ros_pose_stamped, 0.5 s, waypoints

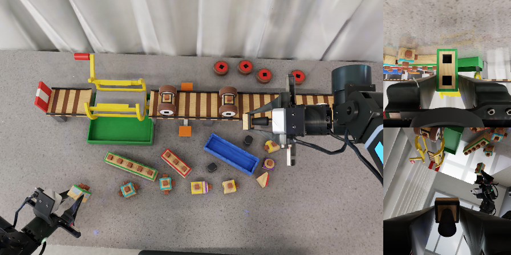R 348 -115 311, 15 90 -42, -94 -1 -35, 31. L 231 321 73, 73 -46 -50, 52 85 -2, 31. Camera 150 3 845, 33 1 -94, -1 -100 -1
right_pose: {position: {x: 0.3480, y: -0.1152, z: 0.3111}, orientation: {x: -0.661, y: 0.521, z: 0.262, w: 0.472}}
right_gripper: {position: 0.0307}
left_pose: {position: {x: 0.2312, y: 0.3213, z: 0.0728}, orientation: {x: 0.230, y: 0.836, z: -0.142, w: 0.478}}
left_gripper: {position: 0.0311}

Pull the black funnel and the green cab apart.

right_pose: {position: {x: 0.3482, y: -0.1152, z: 0.3112}, orientation: {x: -0.661, y: 0.521, z: 0.262, w: 0.472}}
right_gripper: {position: 0.0000}
left_pose: {position: {x: 0.2304, y: 0.3231, z: 0.0669}, orientation: {x: 0.226, y: 0.834, z: -0.143, w: 0.482}}
left_gripper: {position: 0.0000}
